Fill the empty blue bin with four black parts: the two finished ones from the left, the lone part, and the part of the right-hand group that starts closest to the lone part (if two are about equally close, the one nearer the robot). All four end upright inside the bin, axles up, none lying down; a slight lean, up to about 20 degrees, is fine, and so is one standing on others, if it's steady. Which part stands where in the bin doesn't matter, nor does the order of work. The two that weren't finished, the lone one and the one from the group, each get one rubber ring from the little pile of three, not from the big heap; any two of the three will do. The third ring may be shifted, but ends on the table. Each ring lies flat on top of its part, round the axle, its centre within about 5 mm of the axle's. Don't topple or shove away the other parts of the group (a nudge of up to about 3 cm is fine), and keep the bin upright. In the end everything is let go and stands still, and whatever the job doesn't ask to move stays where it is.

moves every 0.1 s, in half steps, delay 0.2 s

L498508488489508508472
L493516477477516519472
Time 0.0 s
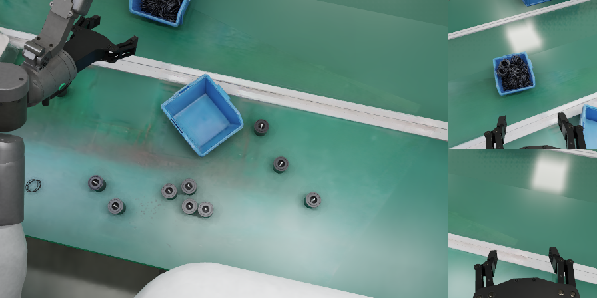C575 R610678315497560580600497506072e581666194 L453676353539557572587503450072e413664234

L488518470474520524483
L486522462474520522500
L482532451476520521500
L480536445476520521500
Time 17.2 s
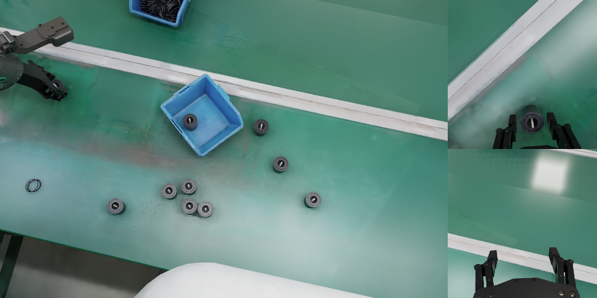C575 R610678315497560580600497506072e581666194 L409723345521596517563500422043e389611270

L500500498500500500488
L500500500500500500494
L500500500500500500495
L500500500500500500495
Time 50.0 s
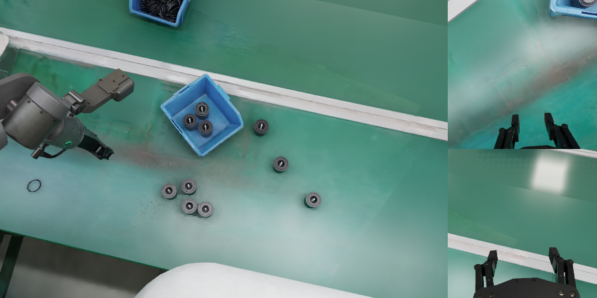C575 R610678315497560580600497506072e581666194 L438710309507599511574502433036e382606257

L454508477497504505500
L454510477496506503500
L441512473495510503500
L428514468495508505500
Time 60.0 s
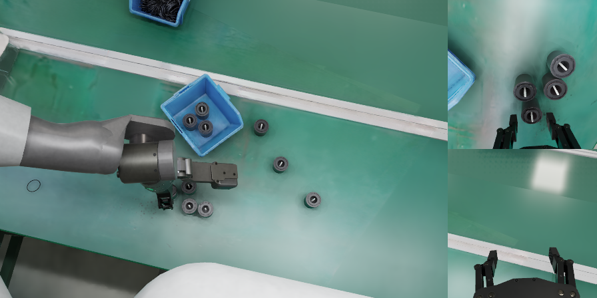C575 R610678315497560580600497506072e581666194 L472719288500600500505500400042e407610290

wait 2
L500506500501500485500
L502512500502500471500
L492510493500498480500
L494510493500498480500
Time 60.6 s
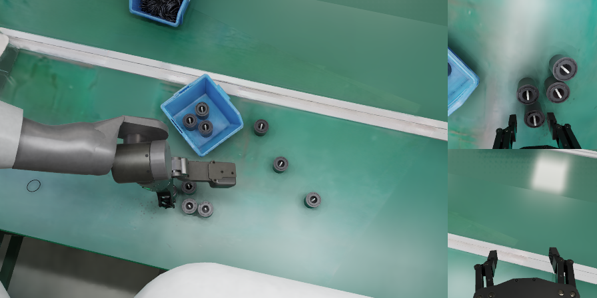C575 R610678315497560580600497506072e581666194 L473720289508600501504501400043e404609288

L501510496500500471500
L494508493498500480500
L493504497499498494500e481508475
Le489510488
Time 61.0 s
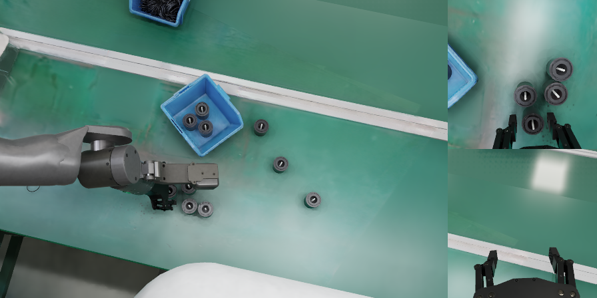C575 R610678315497560580600497506072e581666194 L473723288527596501504500400043e396607280

L499502496
hold
hold
hold
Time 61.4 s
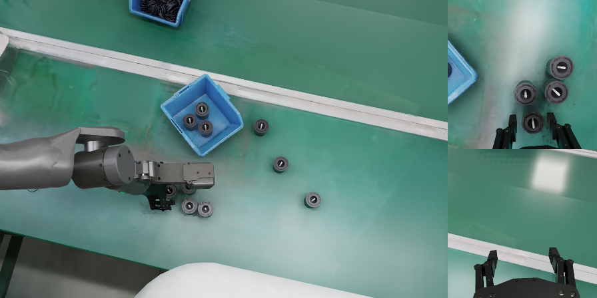C575 R610678315497560580600497506072e581666194 L473723288528596502505500400043e394608278

hold
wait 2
L498500500500500500481
L498500500500500500481
L500500500500500500488
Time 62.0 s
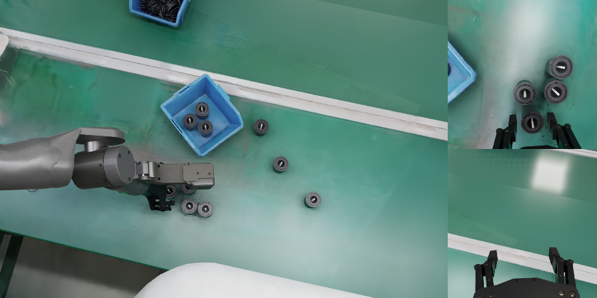C575 R610678315497560580600497506072e581666194 L473723288527596502505500400040e394608278

L500500500500500500494
L500500500500500500494
L500500500500500500494
L500482500500500500504
L500466500
L505456503
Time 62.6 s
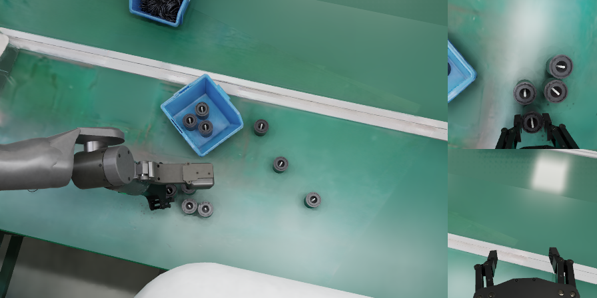C575 R610678315497560580600497506072e581666194 L472722287527596501505500400030e393607277

L503454504
L508454521502496498500e486494480
L514454538502490498500e492498489
L517462554502486500500
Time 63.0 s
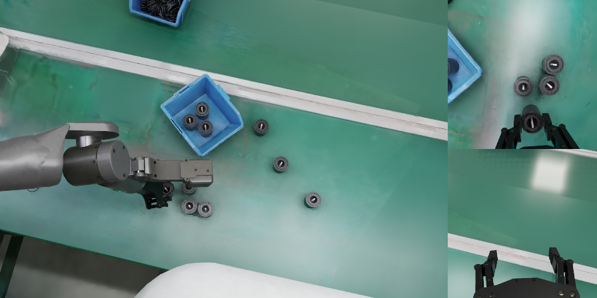C575 R610678315497560580600497506072e581666194 L472714288527596501506500400030e391605275

L517468564502486500500
L517474564502488500500
L517478562502488500500
L518480568502486500500
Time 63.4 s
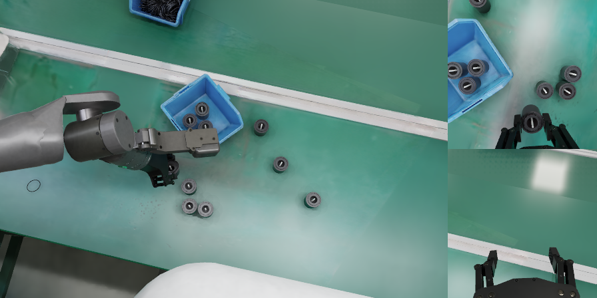C575 R610678315497560580600497506072e581666194 L476707299527596504516500401030e392604276

L515482564502486500500
L515486562502488500500
L516488556502490500500
L514490550502490500500
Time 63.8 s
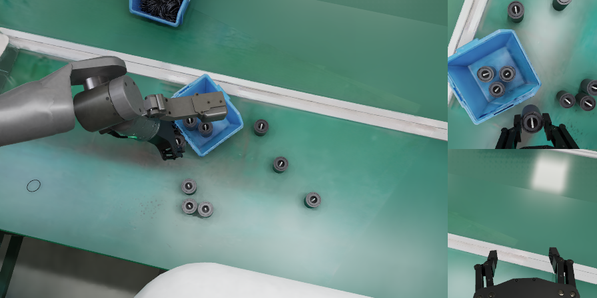C575 R610678315497560580600497506072e581666194 L479704311527596507526499403030e396604281

L511492541500492500500
L506496527
L506500521502494500500
L506502521502492500500
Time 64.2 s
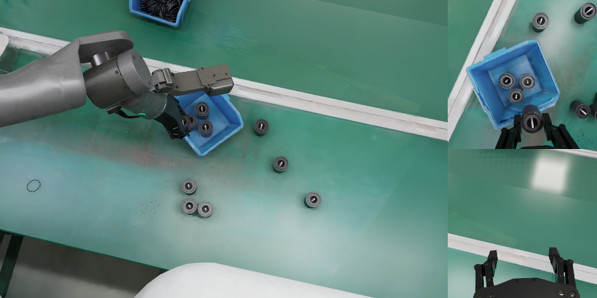C575 R610678315497560580600497506072e581666194 L481702319526596508530500405030e399604284

L506506517
L505506515500496500500
L505504513500494500500
L505504513
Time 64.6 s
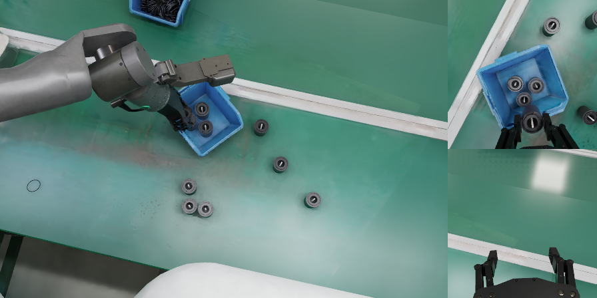C575 R610678315497560580600497506072e581666194 L482703323526596510535501406030e401605285

L505504513500496500500e513492512
L504504509e512490510
L502500510
L501498504
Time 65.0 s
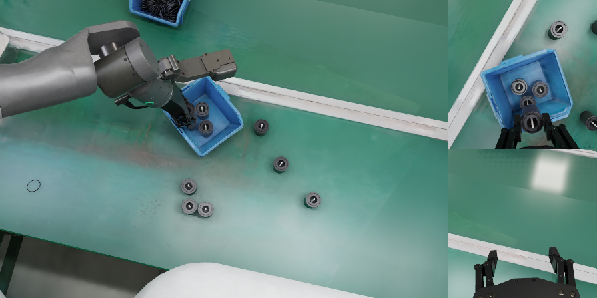C575 R610678315497560580600497506072e581666194 L482704325526596511537500407030e403605287

hold
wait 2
L523502503
L544506505500502500500
L558512504
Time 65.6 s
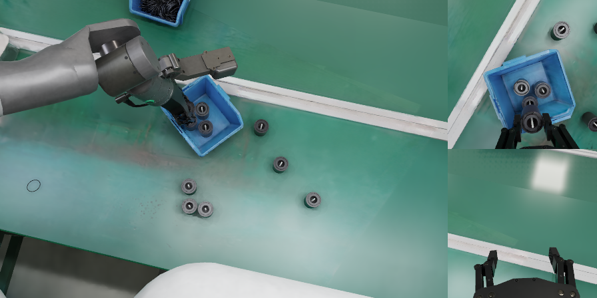C575 R610678315497560580600497506072e581666194 L484704326526596511538501407030e405605289

L560516504498504500500
L551522502498506500500
L539526502500506500500
L520538500
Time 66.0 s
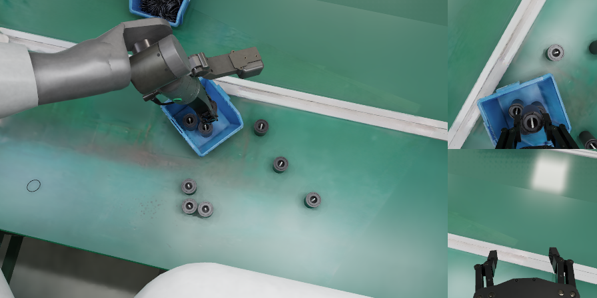C575 R610678315497560580600497506072e581666194 L494706326526596510535500406030e412607293

L504544499
L497540496
L500532498
L500526498
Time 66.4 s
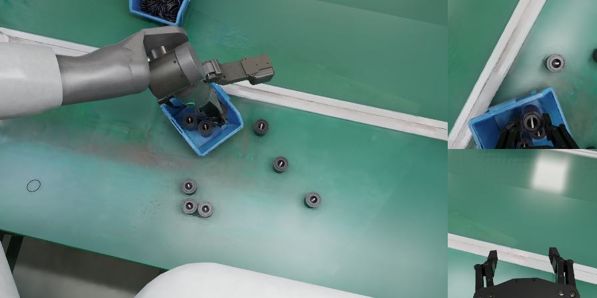C575 R610678315497560580600497506072e581666194 L498713327527596510534500406030e417610296

L498524498
L500520498
L500518498
L500512498
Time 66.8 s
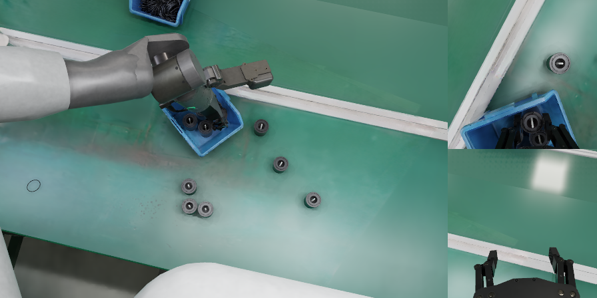C575 R610678315497560580600497506072e581666194 L498718327526596510534500406030e418612296

L498512498
L500514500
L500514498
L500508498
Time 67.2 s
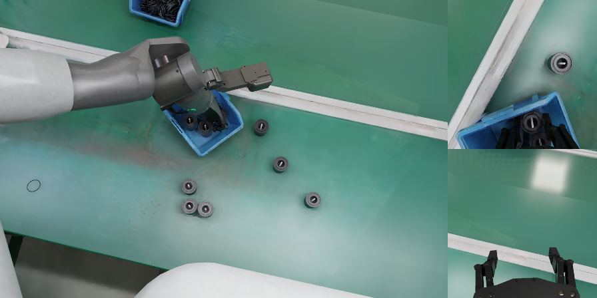C575 R610678315497560580600497506072e581666194 L498720327526596510534500406030e419613296

hold
hold
hold
L500502500500500500514
L500502500500500500507
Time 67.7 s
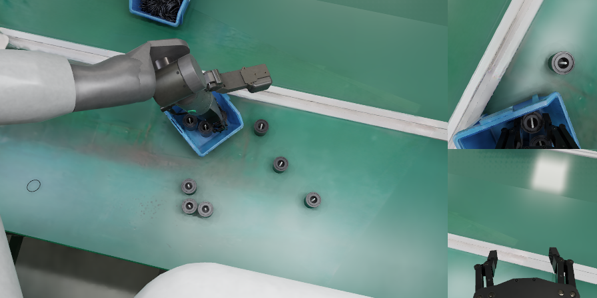C575 R610678315497560580600497506072e581666194 L498721327526596510534500406030e420614296

hold
hold
hold
hold
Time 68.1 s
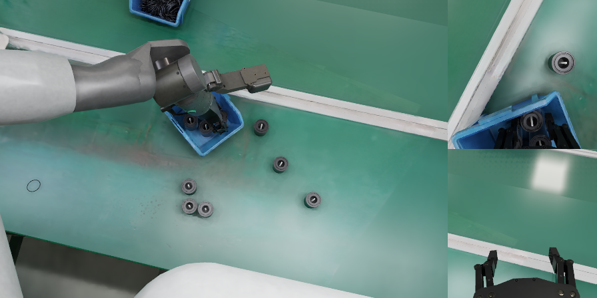C575 R610678315497560580600497506072e581666194 L498721327526596510534500406037e419614296

hold
L493476497
L487454495
L492434500
L500426502
L469424498
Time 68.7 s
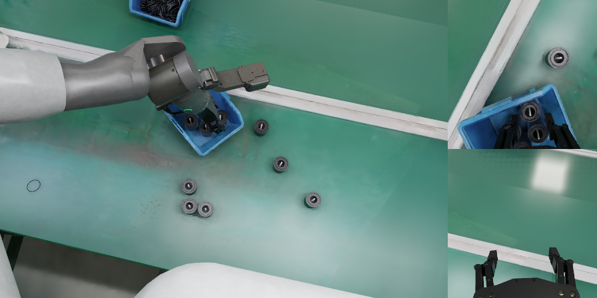C575 R610678315497560580600497506072e581666194 L496714326526596509534500406037e415610294

L433426493
L431452494
L454474495
L466486493
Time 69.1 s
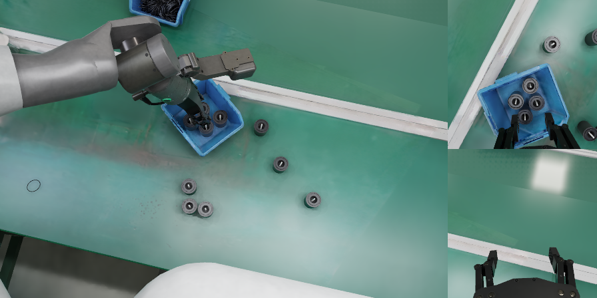C575 R610678315497560580600497506072e581666194 L488702325526596510533500406037e407604290

L473490496
L479492496
L483492495
L485492497
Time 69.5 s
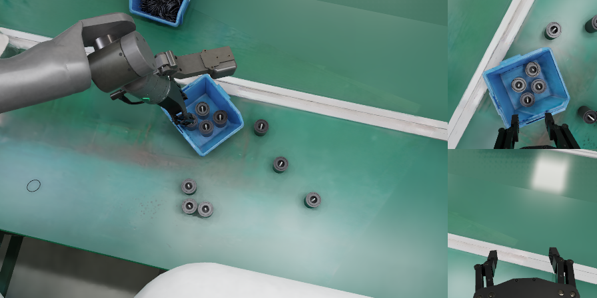C575 R610678315497560580600497506072e581666194 L482700324526596510533500406037e401602286

L485494497
L485494497
L485494497
L489494498e497484496
